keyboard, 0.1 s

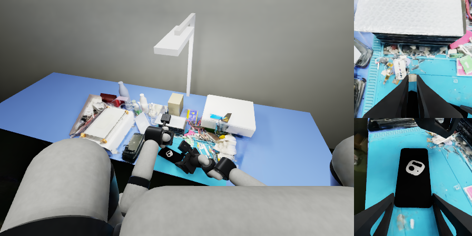R 12 653 347, -69 61 38, 49 1 87, 61. L -61 617 453, 11 82 56, 98 1 -22, 13. Base. Camera 667, 0 72 69, 100 1 0

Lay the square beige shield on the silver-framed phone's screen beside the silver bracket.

R> x4 L> a3 f1 s14 e1 x2
